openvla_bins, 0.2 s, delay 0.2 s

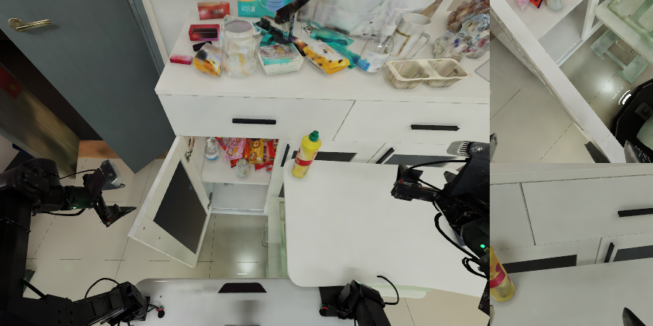R 361 19 402, 20 -51 83, 98 19 -12, 87. L -344 98 576, 48 12 87, 62 65 -44, 87. Camera 993, 0 -55 -83

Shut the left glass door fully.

128 128 128 128 128 128 255 120 129 132 127 127 130 255
